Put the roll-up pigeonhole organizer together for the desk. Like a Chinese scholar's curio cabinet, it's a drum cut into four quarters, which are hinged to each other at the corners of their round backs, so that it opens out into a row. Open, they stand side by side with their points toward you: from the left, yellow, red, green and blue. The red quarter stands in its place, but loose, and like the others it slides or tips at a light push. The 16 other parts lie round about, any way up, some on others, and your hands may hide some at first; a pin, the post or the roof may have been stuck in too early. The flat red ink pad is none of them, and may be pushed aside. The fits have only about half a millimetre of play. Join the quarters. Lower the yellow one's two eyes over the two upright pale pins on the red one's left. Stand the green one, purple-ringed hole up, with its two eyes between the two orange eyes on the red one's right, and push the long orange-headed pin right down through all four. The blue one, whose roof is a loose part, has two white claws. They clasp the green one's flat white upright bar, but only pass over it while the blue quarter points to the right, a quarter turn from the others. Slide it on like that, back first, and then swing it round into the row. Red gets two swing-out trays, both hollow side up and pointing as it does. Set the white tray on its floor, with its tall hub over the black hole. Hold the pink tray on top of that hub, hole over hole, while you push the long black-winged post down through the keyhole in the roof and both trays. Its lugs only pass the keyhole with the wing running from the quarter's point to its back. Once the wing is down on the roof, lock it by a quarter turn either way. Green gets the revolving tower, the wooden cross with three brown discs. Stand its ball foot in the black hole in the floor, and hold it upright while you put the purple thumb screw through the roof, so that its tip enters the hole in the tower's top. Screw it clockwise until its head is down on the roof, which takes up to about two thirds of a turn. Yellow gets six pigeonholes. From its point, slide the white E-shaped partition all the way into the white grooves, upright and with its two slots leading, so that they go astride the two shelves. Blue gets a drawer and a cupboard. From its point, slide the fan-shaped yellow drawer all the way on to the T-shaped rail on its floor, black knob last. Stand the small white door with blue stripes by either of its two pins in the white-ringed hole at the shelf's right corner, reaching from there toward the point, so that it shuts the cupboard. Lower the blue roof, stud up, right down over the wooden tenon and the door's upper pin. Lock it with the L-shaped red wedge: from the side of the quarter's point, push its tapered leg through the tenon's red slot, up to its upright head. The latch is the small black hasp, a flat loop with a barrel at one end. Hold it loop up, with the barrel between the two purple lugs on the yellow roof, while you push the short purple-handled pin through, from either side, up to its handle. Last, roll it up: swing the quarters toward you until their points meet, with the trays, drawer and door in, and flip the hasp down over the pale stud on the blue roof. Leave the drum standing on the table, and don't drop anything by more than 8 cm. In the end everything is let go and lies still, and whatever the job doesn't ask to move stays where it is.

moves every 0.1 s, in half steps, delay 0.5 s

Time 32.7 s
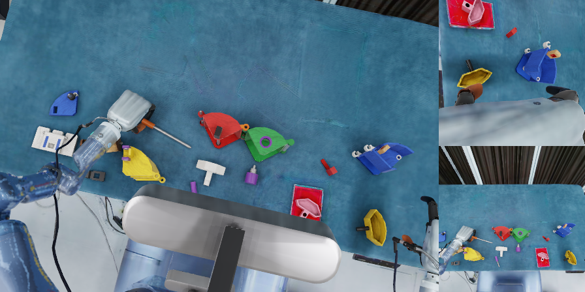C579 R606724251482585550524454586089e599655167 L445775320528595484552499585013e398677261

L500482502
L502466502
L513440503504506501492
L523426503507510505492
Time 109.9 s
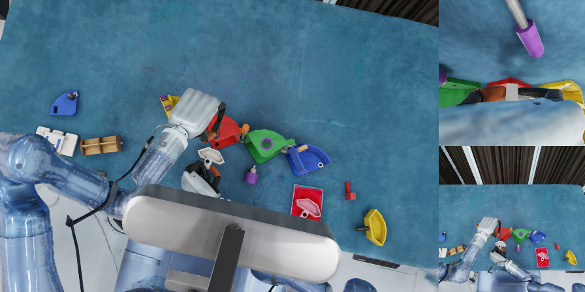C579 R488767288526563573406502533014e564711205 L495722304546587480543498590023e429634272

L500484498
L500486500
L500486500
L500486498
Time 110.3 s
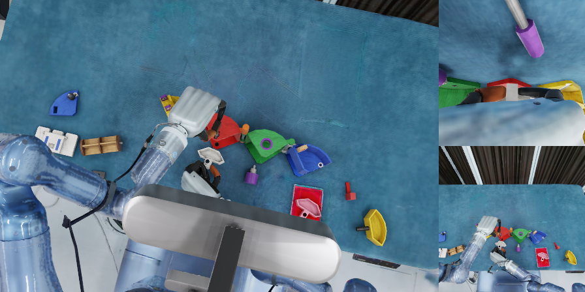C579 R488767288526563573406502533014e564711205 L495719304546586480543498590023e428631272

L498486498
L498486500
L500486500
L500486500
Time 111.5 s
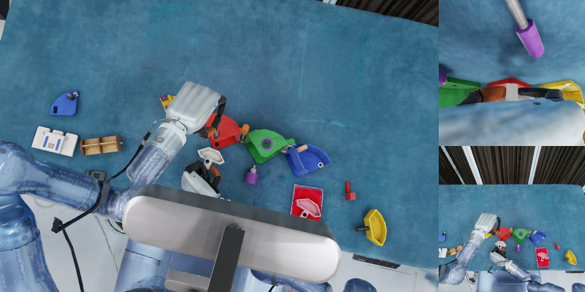C579 R488767288526563573406502533014e564711205 L495711304546587480543498590023e427624268

R503502512500504500490
R503500514
R498502511500506502490
R499502513500506502490
R497500513501506504490e490498519
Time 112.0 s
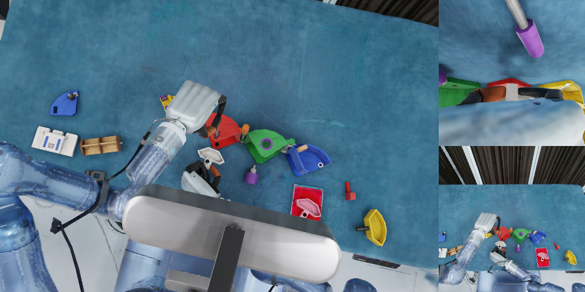C579 R488767288526563573405502533014e564711205 L495711304546587480543498590023e426623268

R501502514e496492528
R500504510
R505504511
R505502511
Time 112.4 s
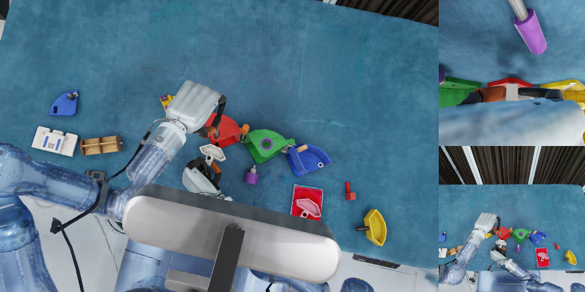C579 R489767290529562573407502536014e563711206 L495711304546587480543498590023e426623268

R505502511
R505502511
R505502513e500486527
R505502513e500486529
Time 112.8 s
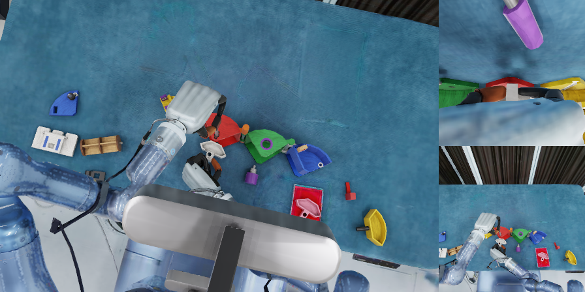C579 R490768293530563572407500538014e561711209 L495711304546587480543498590023e426623268

R505502511
R505502511
R505504511
R505502511
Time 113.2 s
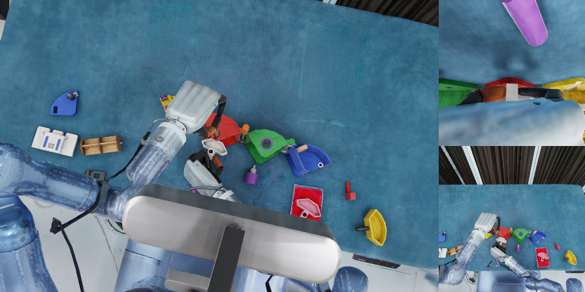C579 R491769295530563572407500538014e561710212 L495711304546587480543498590023e426623268

R502502510
R503502512e497488521
R505504511e495488524
R505502511
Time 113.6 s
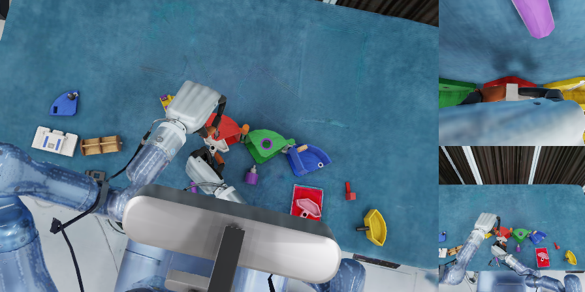C579 R492769297530563572407500538014e560708216 L495711304546587480543498590023e426623268

R505502511
R504500509
R504500507
R504502509
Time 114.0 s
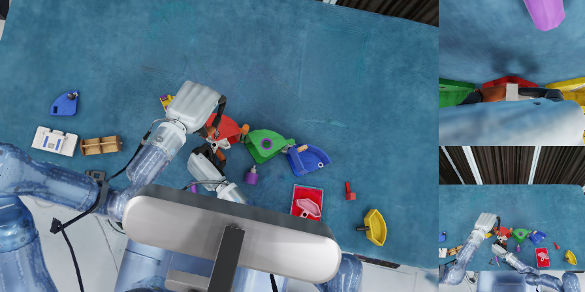C579 R493770300530563572407500538014e559707218 L495711304546587480543498590023e426623268

R502502510
R499500504
R496498499e500494508
R495500497e500494508
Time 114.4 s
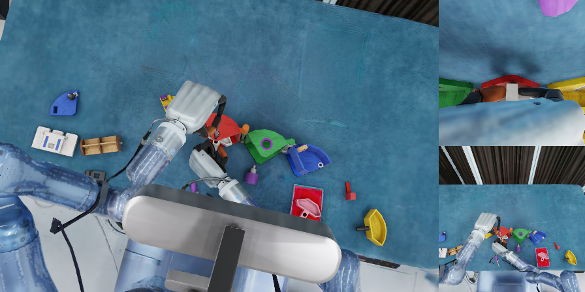C579 R494770302530563572407500538014e559706221 L495711304546587480543498590023e426623268

hold
hold
hold
hold
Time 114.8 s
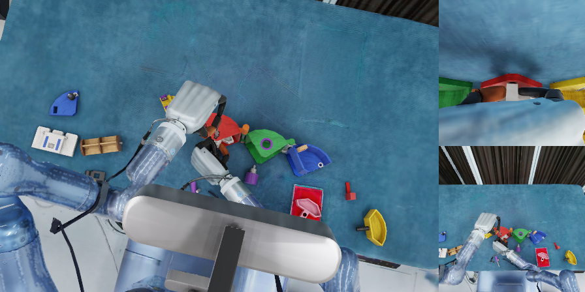C579 R495771303530563572407501538014e558705222 L495711304546587480543498590023e426623268

hold
hold
hold
hold
hold
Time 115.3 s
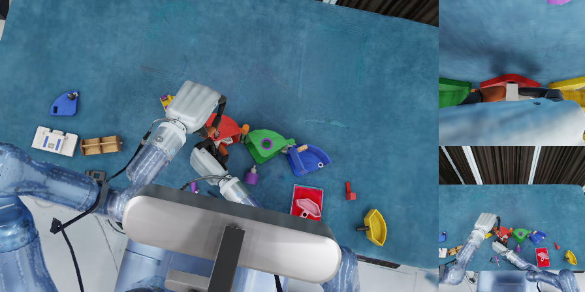C579 R494771303530563572407500538014e558705222 L495711304546587480543498590023e426623268

R500504500
R500506500
R498504498
R495502497
R495500497
R495500497
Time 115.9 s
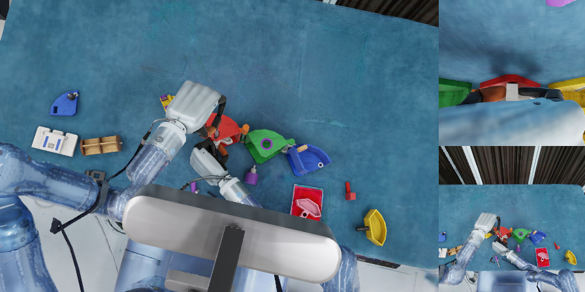C579 R494771303530563572407500538014e558705222 L495711304546587480543498590023e426623268

R495502497
hold
R500500500500500500524
R500500500500500500524
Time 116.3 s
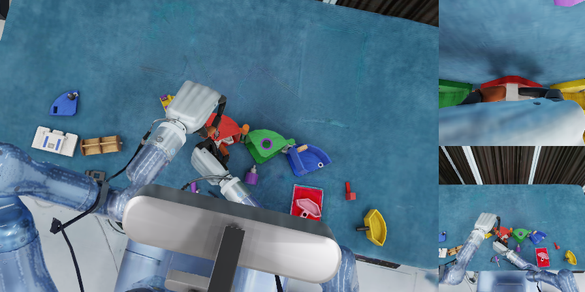C579 R495771303530562572407501538014e557705223 L495711304546587480543498590023e426623268

R500500500500500500516
R500500500500500500506
hold
hold
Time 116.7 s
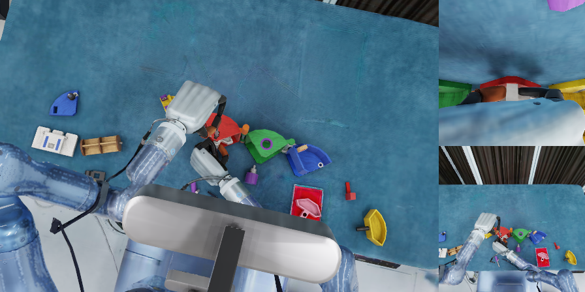C579 R494771303530562572407500538015e557705222 L495711304546587480543498590023e426623268

hold
hold
hold
hold
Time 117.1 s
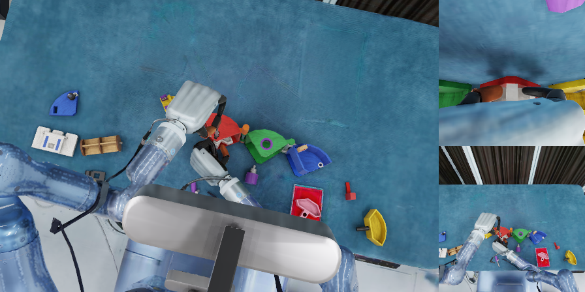C579 R494771303530562572407500538027e557705222 L495711304546587480543498590023e426623268

hold
R496492491
R494484481
R499482476
R506482474
R516482470500504500500
R523482466502504500500
R543482455503506497500e545490473
R559480444503506497500e556484467
R587484433505508495500
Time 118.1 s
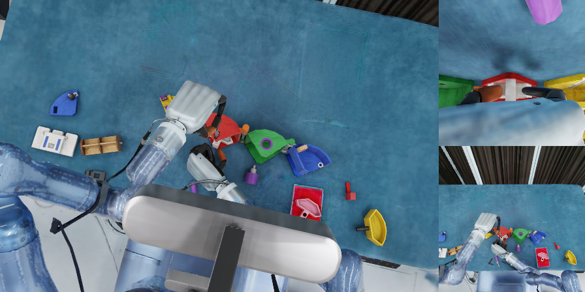C579 R492768298529562573407500537027e561705220 L495711304546587480543498590023e426623268

R602484426507510494500
R609490420507510494500
R607492420508510492500
R607496420508508492500
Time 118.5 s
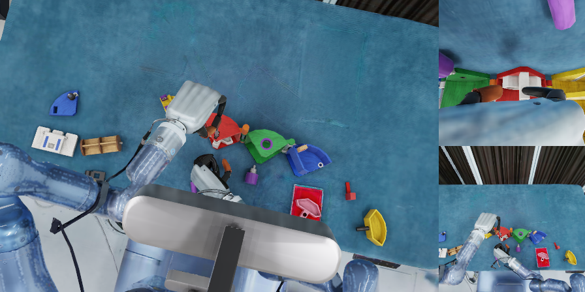C579 R497763290531560574408500539027e569704214 L495711304546587480543498590023e426623268

R605498421509508494500
R602502424510508492500
R594504427508508492500
R577504440507506494500
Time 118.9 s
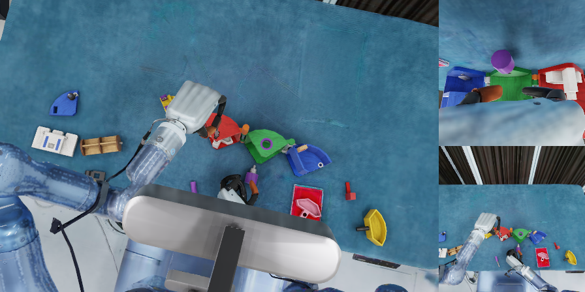C579 R516760275538555575410502544027e581700202 L495711304546587480543498590023e426623268

R567504450507506494500
R547502463505504497500
R535502472
R517500486
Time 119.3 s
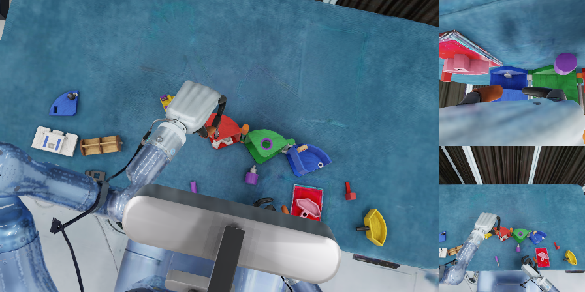C579 R539760258545548575414503550027e587696189 L495711304546587480543498590023e426623268

R509500494
hold
R503500497
hold
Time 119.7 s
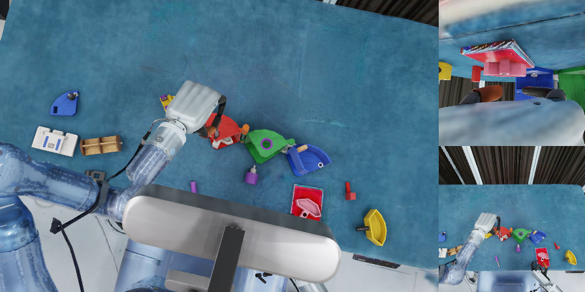C579 R548761251548544575415503553027e588695183 L495711304546587480543498590023e426623268

hold
hold
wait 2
R506514507
R509526512
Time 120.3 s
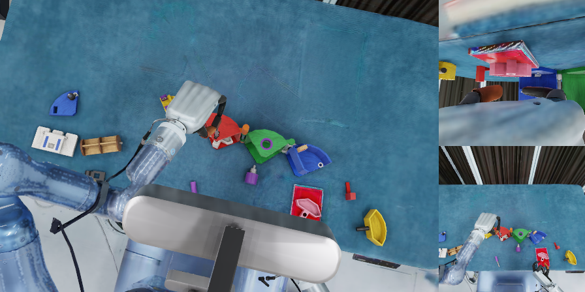C579 R550761250548544576415503553027e588695183 L495711304546587480543498590023e426623268

R503520514
R501514512
R503516512
R503514514
R501510512
R500510510
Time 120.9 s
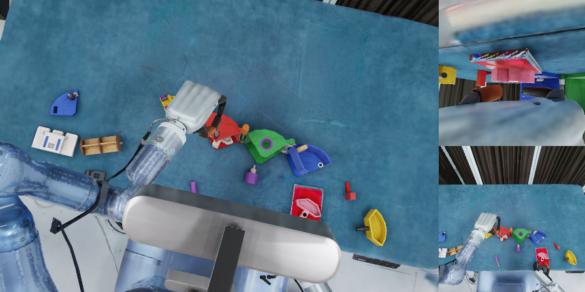C579 R551764250549544575415504553027e587697183 L495711304546587480543498590023e426623268

R500510508
R502508510
R502508510
R500506508
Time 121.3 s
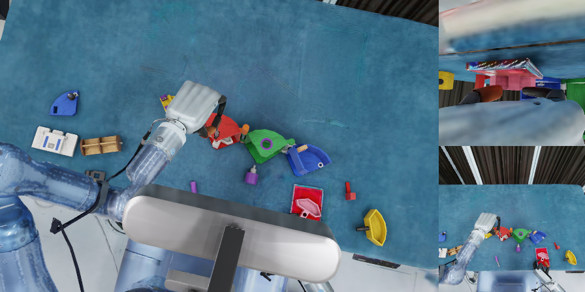C579 R552768252549544575415504553027e584700184 L495711304546587480543498590023e426623268

R497502507
R497500505
R497498505
R497498503
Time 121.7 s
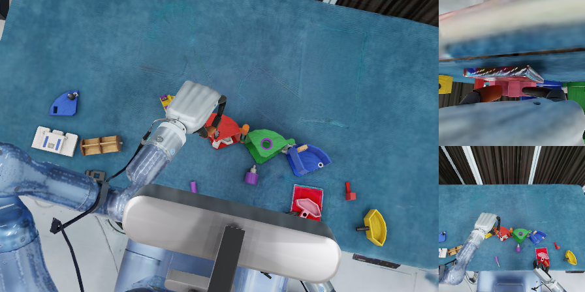C579 R553770253549544575415504553027e583701185 L495711304546587480543498590023e426623268

hold
hold
hold
hold
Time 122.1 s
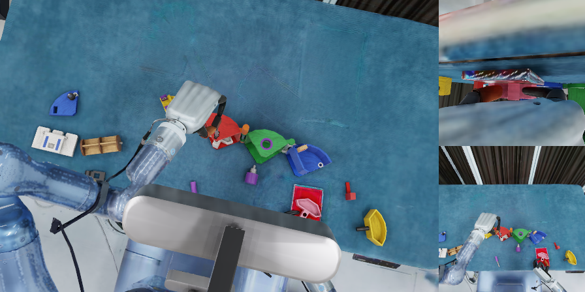C579 R553771254549544576415503553027e582702185 L495711304546587480543498590023e426623268

hold
R500500500502502500469
R500500500502502500469
R502500500500500500489
R502500500500500500490
R502500500500500498490
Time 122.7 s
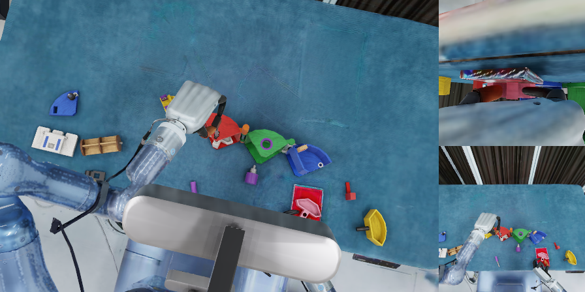C579 R553770254549544576415503553027e582702185 L495711304546587480543498590023e426623268

hold
hold
hold
hold
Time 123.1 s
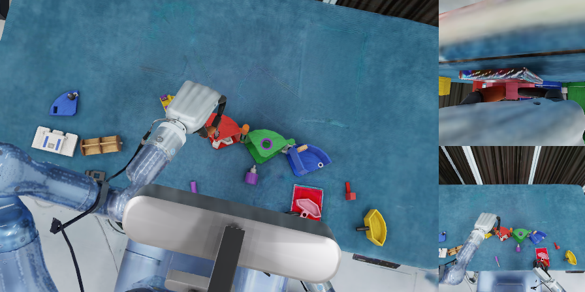C579 R553770254549543576415503553014e582703185 L495711304546587480543498590023e426623268

R500492500
R500482500
R495476503
R492472508
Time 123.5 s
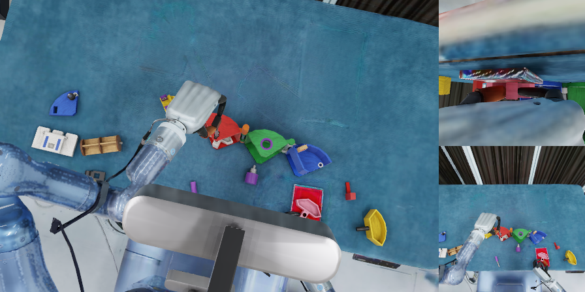C579 R553770254549543576415503553014e582702185 L495711304546587480543498590023e426623268

R473468516500498502490
R460464523500496500490
R447468530500494500490
R444474533
R440474534500494502490
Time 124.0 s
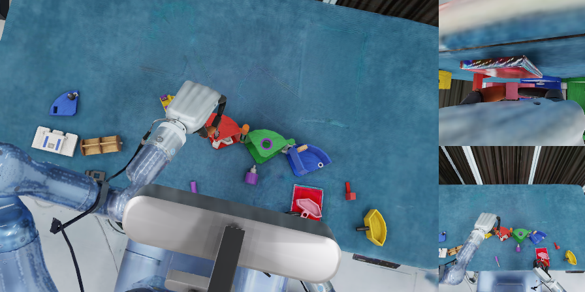C579 R552766254549543575415503553014e585699186 L495711304546587480543498590023e426623268

R460484523
R460486523
R445486531500496500490
R430480536500494502490
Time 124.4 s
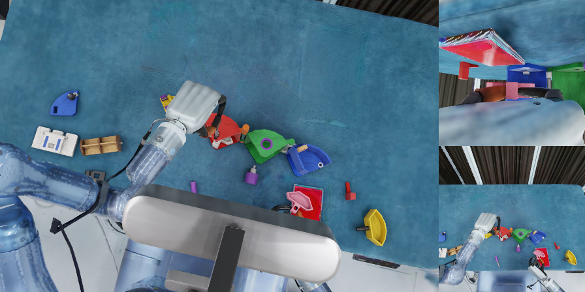C579 R542759260548543577414504551014e588696189 L495711304546587480543498590023e426623268

R452488525
R450492524498496502490
R442492532498494500490
R428488537500494502490
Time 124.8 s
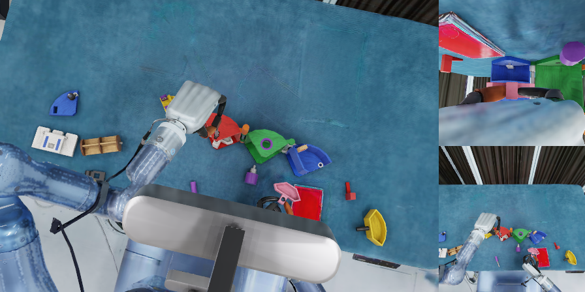C579 R535756265546543578413503549014e587696192 L495711304546587480543498590023e426623268

R450494526
R448498524500496502490
R442498532500494500490
R428496535500492502490
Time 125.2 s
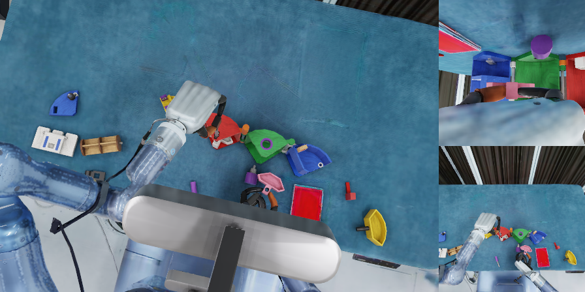C579 R525754270543543579412504546014e585698196 L495711304546587480543498590023e426623268

R450498526
R448500524500496502490
R445504529500496500490
R439502528500494502490
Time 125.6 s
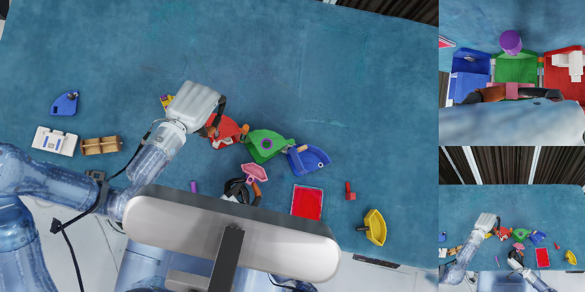C579 R512753277540542581410503543014e580702201 L495711304546587480543498590023e426623268

R463500517
R468500513
R469502515500498500490
R466500514e479500525
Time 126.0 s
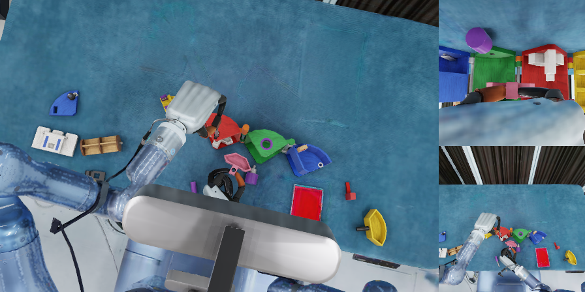C579 R503753283538542582409503541014e574705205 L495711304546587480543498590023e426623268

R474500510500496500490e483498524
R479500507
R483500506
R483500506
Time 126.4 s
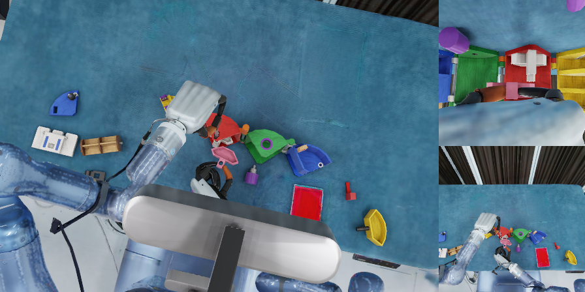C579 R496754287537542583408502539014e569707209 L495711304546587480543498590023e426623268

R483500506
R483500506
R482498504e488494521
R488498501e492494518
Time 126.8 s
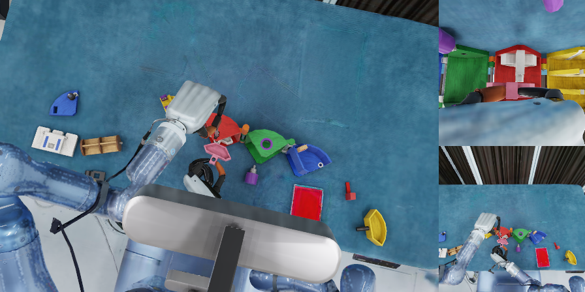C579 R492754289535542583407503538014e566707213 L495711304546587480543498590023e426623268

R492498500
hold
hold
hold
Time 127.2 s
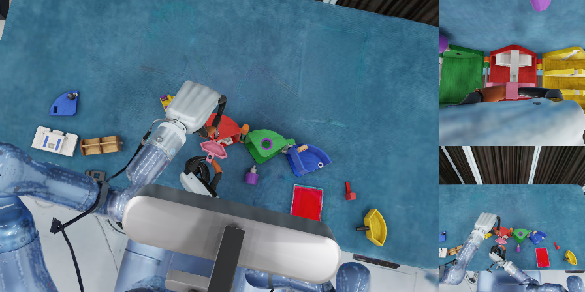C579 R490755290535542583408503538014e564707214 L495711304546587480543498590023e426623268

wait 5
R503500503
R504500509
R507500513
R509500512
R509500512
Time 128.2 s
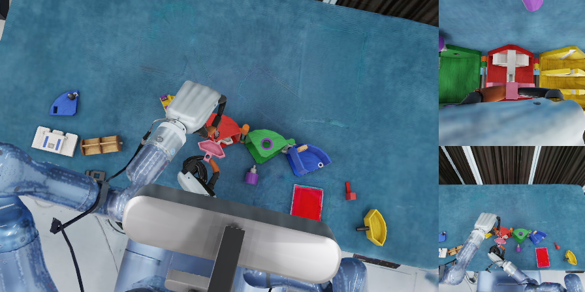C579 R489755290535542583407502538014e563707216 L495711304546587480543498590023e426623268

R509500512e501488520
R509498512e501486520
R509500512
R509500512
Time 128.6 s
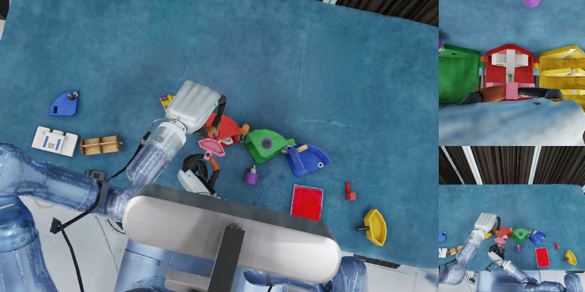C579 R489755292535543583407502538014e563706217 L495711304546587480543498590023e426623268

R509500512
R509500514
R509500512
R507498513
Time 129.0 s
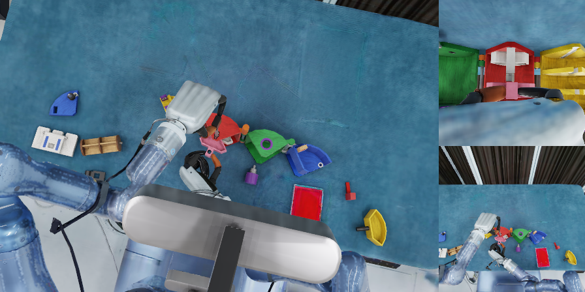C579 R490755294535543583407502537014e562705220 L495711304546587480543498590023e426623268

R507498515
R509498512e498488517
R509498512e498488517
R509500514
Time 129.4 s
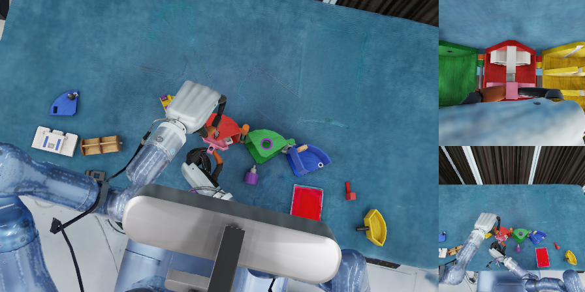C579 R491755296535543583407502538014e562704221 L495711304546587480543498590023e426623268

R509500512
R509500512
R509500514
R508500510
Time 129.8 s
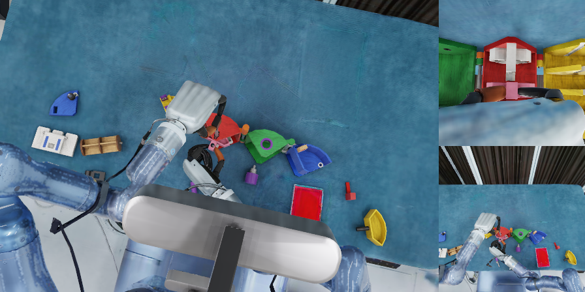C579 R492755298535543583407502537014e562703223 L495711304546587480543498590023e426623268

R507500511
R507500513
R507500511
R505498505
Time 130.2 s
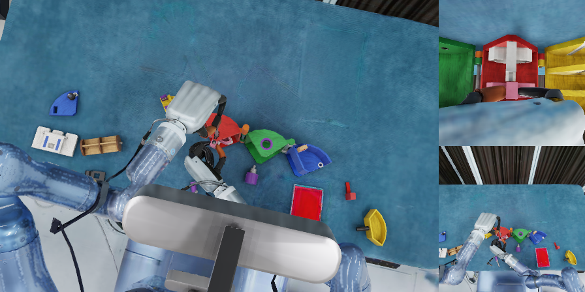C579 R493755301535543583407502538014e562702224 L495711304546587480543498590023e426623268

R502498502e498492509
Re498494509
R502500502
R505500503
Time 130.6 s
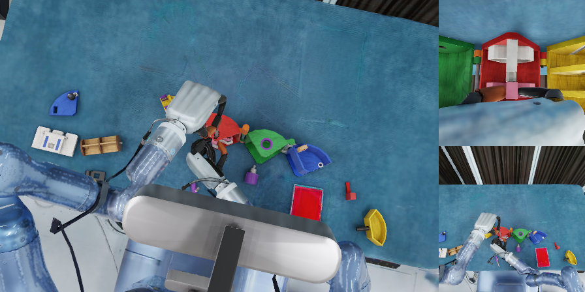C579 R494755302535543583407502538014e561701225 L495711304546587480543498590023e426623268

R504500501
hold
hold
hold
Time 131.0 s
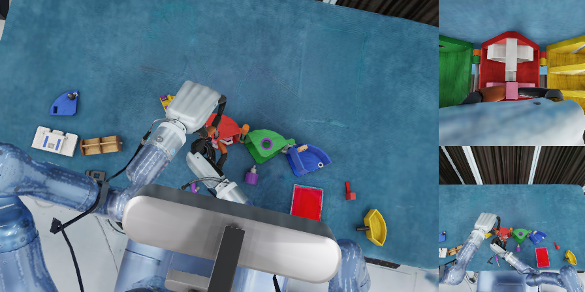C579 R494755302535543583407502537014e561700226 L495711304546587480543498590023e426623268

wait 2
L500504498
L500510498
L499514496500498500490
L499514496
L500514498
L498516498
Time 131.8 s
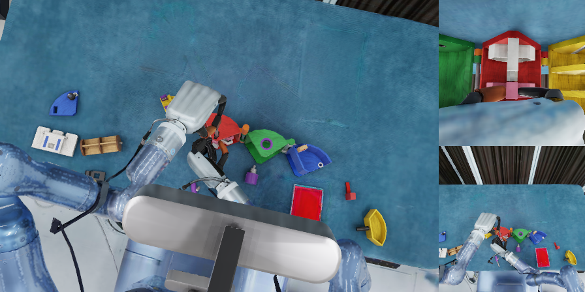C579 R494755303535543583407502538014e561700226 L495711304546587480543498590023e427623268

L498516498
L500516498
L500516500
L498518500
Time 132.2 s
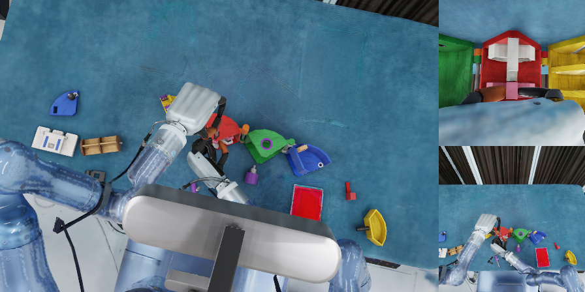C579 R494755303535543583407502538014e561700226 L495713303546587481542497591023e428625269

L498518498
L500516498
L500516498
L500516498
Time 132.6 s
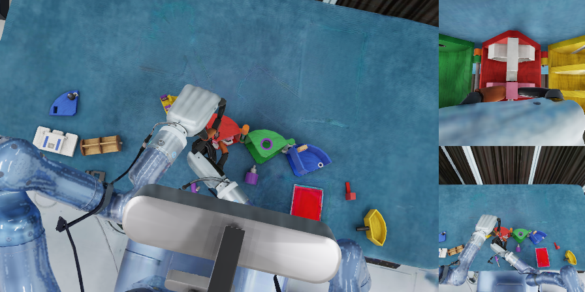C579 R494755303535543583407502538014e561700226 L495715303546587481542497591023e428627270

L500516498
L500514498
L500514498
L500514498
